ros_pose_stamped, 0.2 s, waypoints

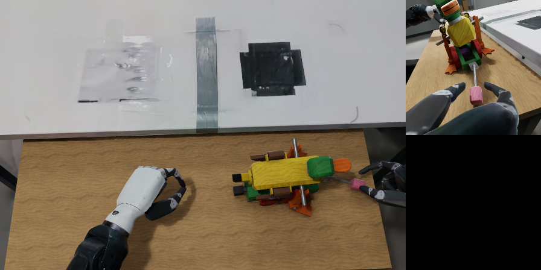R 453 -354 -11, 9 94 -33, 97 -15 -17, 31, tips 0 102 170, 1 151 187, -13 98 116, -31 103 119, -51 105 116. L 411 30 30, 23 -89 -39, 89 3 46, 0, tips 37 100 170, 37 122 179, 37 94 119, 53 96 115, 70 102 112. Camera 126 -17 905, 42 2 -91, 4 -100 0
right_pose: {position: {x: 0.4529, y: -0.3536, z: -0.0108}, orientation: {x: -0.650, y: -0.491, z: -0.392, w: 0.427}}
right_gripper: {position: 0.0308}
right_thumb: {thumb_x: 0.0003, thumb_y: 0.1018, thumb_z: 0.1698}
right_index: {index_x: 0.0011, index_y: 0.1506, index_z: 0.1869}
right_middle: {middle_x: -0.0131, middle_y: 0.0979, middle_z: 0.1164}
right_ring: {ring_x: -0.0308, ring_y: 0.1028, ring_z: 0.1190}
right_little: {little_x: -0.0514, little_y: 0.1045, little_z: 0.1156}
left_pose: {position: {x: 0.4113, y: 0.0304, z: 0.0296}, orientation: {x: 0.664, y: 0.504, z: -0.212, w: 0.509}}
left_gripper: {position: 0.0000}
left_thumb: {thumb_x: 0.0371, thumb_y: 0.0995, thumb_z: 0.1699}
left_index: {index_x: 0.0367, index_y: 0.1224, index_z: 0.1786}
left_middle: {middle_x: 0.0372, middle_y: 0.0940, middle_z: 0.1188}
left_ring: {ring_x: 0.0533, ring_y: 0.0962, ring_z: 0.1149}
left_little: {little_x: 0.0704, little_y: 0.1022, little_z: 0.1115}

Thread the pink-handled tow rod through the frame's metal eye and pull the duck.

right_gripper: {position: 0.0370}
right_thumb: {thumb_x: 0.0003, thumb_y: 0.1022, thumb_z: 0.1696}
left_pose: {position: {x: 0.4113, y: 0.0304, z: 0.0295}, orientation: {x: 0.665, y: 0.504, z: -0.212, w: 0.509}}
left_thumb: {thumb_x: 0.0371, thumb_y: 0.0993, thumb_z: 0.1701}
left_index: {index_x: 0.0367, index_y: 0.1222, index_z: 0.1785}
left_little: {little_x: 0.0704, little_y: 0.1022, little_z: 0.1114}
